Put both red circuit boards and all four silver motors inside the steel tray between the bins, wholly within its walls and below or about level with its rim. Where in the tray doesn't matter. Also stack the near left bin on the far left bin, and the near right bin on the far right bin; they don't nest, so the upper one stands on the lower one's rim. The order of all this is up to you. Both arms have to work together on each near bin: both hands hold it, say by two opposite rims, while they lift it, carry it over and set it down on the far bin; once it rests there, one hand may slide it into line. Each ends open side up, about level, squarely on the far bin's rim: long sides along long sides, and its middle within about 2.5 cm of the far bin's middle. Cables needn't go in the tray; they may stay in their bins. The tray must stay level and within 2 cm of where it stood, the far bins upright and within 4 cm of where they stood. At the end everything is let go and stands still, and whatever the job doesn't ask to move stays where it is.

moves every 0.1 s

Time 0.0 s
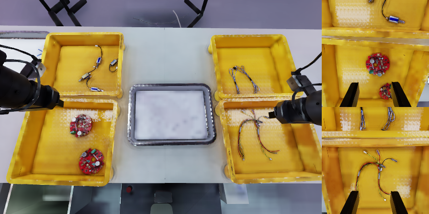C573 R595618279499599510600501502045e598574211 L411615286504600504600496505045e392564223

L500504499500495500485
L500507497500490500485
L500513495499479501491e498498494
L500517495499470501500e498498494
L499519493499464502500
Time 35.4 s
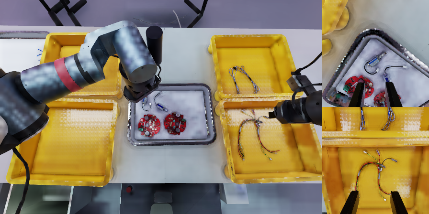C573 R595618279499599510600501502045e598574211 L479631303500600500584500555027e424562270

L435494526505537503500
L435497524505539503500
L435500523505539503500
L435501523505539502500
L435503523505538501500
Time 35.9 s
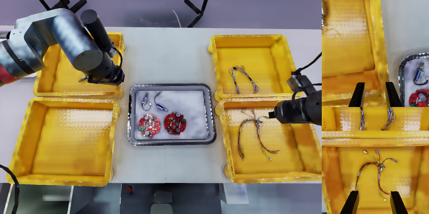C573 R595618279499599510600501502045e598574211 L448631316502599510598500480027e404550266

L436504522505534500500
L459502513503519500500e484494488
L460502513502516500500e490497490
L475502510501514499500
L461503513502513500500
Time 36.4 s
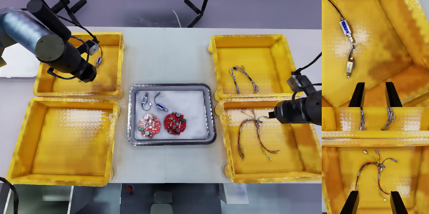C573 R595618279499599510600501502045e598574211 L427632323508599513582502442027e396546261

L475502511502513499500
L465504512501508500500
L466507515501514498500
L473509513502507500500
L492510508501501500500
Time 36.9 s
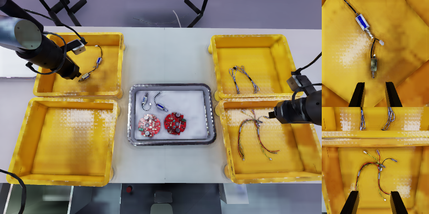C573 R595618279499599510600501502045e598574211 L412636329511598514569503428027e397547262

L501506503
L500501502
hold
hold
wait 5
L501507502
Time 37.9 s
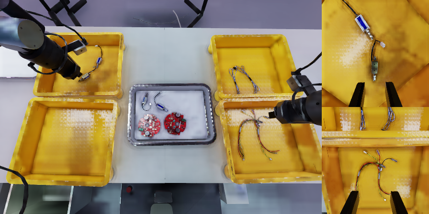C573 R595618279499599510600501502045e598574211 L412637329511598514569502427027e398548262

L503515503501499499500
L504522503
L503527502
L503522502
L504515502
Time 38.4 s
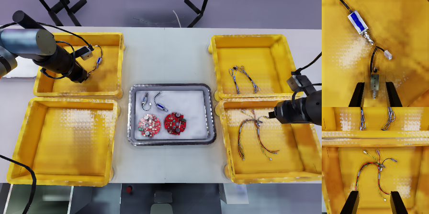C573 R595618279499599510600501502045e598574211 L414648331512598515569502428027e406554265

L502510502
L502509501
L501505501
hold
hold
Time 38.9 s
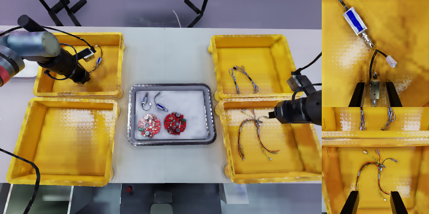C573 R595618279499599510600501502045e598574211 L414651332512598514569502428027e409556266

hold
L500499501500500500472
L500499501500500500472
L501500500500500500486
L500500499500500500488
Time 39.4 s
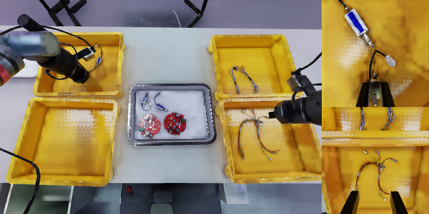C573 R595618279499599510600501502045e598574211 L415651332512598515569502428012e409556266

L500500499500500500488
L498501499500500501488
L498493500
L500486500
L503470499
